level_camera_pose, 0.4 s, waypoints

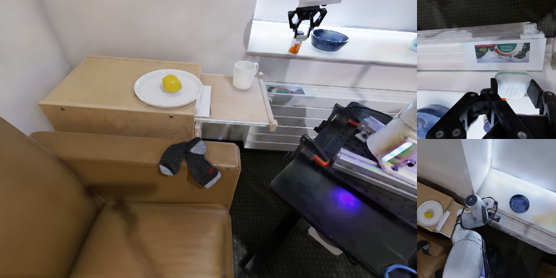R 402 285 892, 18 97 13, -97 16 15, 46. Camera 417, 4 72 69, 100 -5 0
R601571473518597513403516515046

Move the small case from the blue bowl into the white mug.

R577572460505600507406507466006
